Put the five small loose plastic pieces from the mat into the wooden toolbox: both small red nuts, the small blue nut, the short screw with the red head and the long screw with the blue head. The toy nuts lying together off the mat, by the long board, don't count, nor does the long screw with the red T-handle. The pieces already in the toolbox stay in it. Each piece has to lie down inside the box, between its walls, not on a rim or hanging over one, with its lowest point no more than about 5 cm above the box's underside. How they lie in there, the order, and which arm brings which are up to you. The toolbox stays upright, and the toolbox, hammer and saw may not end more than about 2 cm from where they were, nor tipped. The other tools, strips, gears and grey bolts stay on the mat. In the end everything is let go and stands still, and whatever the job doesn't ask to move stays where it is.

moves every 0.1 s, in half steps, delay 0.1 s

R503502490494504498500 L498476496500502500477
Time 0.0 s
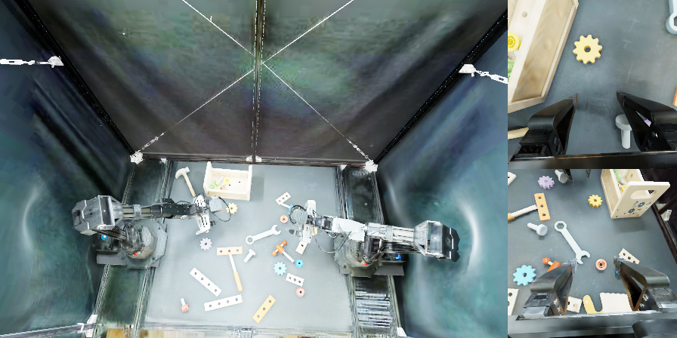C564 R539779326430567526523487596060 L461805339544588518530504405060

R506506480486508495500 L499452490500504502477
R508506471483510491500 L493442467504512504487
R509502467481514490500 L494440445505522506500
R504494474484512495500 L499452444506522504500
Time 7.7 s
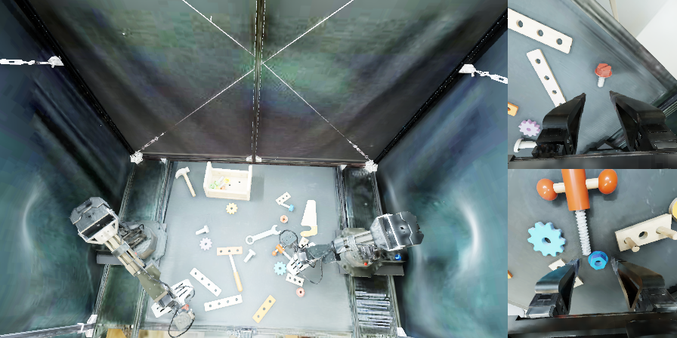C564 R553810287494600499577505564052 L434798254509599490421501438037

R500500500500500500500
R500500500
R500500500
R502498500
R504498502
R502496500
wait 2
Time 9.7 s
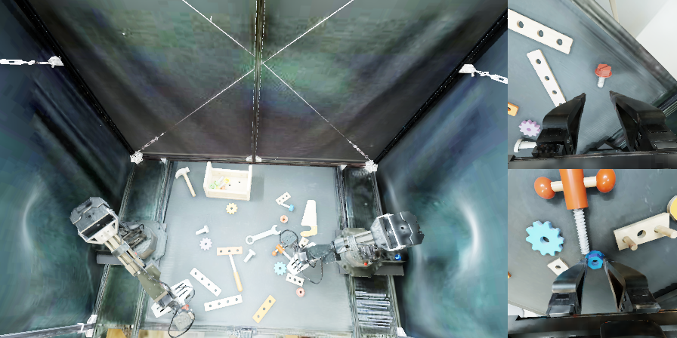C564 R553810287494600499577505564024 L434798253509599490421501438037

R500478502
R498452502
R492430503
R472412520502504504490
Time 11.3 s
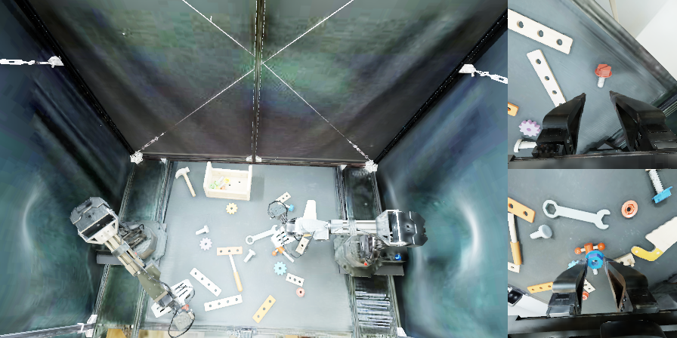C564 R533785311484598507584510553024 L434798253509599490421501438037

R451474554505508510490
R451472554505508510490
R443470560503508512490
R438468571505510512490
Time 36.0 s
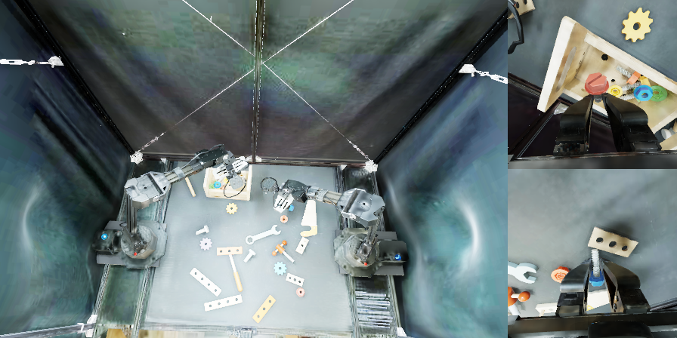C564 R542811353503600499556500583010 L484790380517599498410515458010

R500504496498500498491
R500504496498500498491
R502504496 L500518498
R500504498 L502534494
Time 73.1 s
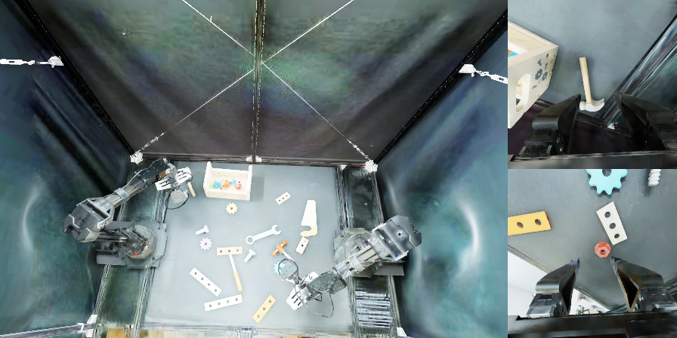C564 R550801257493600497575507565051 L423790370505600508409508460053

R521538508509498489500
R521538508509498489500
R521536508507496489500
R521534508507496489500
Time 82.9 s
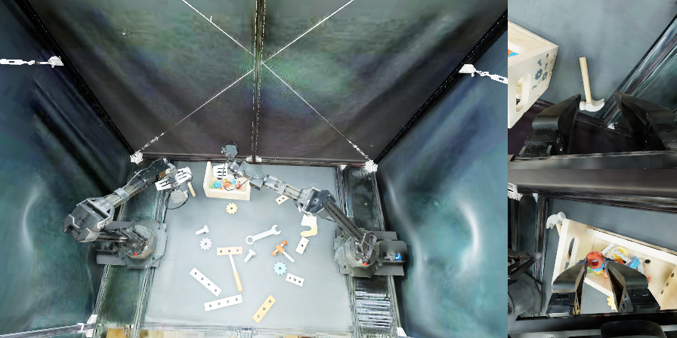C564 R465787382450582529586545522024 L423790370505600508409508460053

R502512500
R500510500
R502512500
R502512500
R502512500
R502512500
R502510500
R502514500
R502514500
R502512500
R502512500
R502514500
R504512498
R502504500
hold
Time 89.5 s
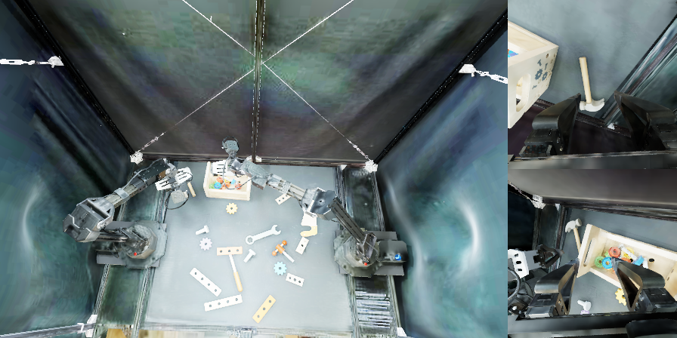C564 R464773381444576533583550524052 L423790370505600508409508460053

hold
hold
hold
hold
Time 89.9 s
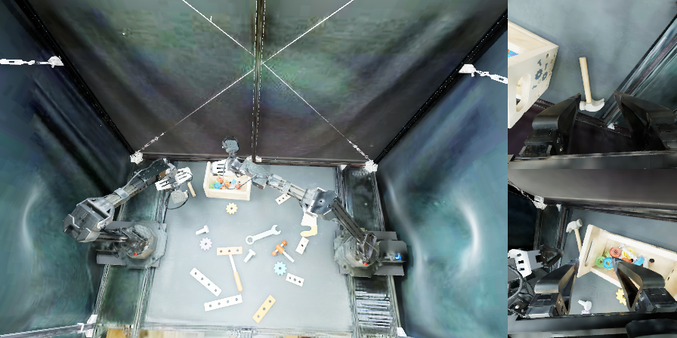C564 R464772381444576533583551524052 L423790370505600508409508460053

hold
hold
hold
hold
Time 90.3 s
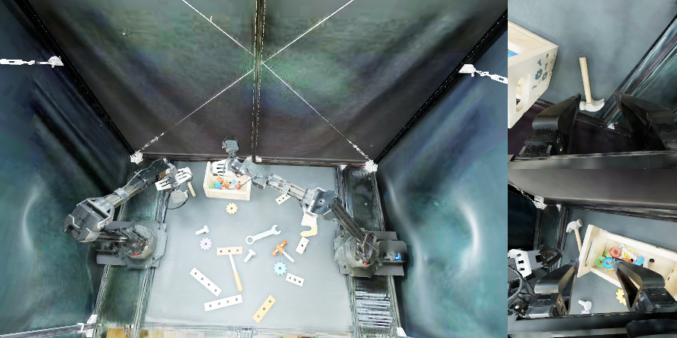C564 R464772381444576533583551524052 L423790370505600508409508460053

hold
hold
hold
hold
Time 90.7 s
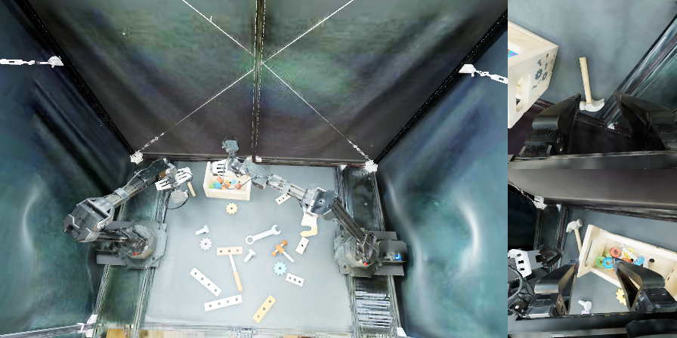C564 R464772381444576533583551524052 L423790370505600508409508460053

hold
hold
hold
hold
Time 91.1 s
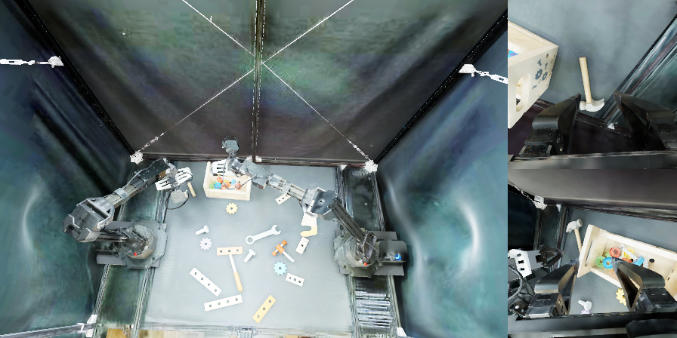C564 R464772381444576533583551524052 L423790370505600508409508460053

done
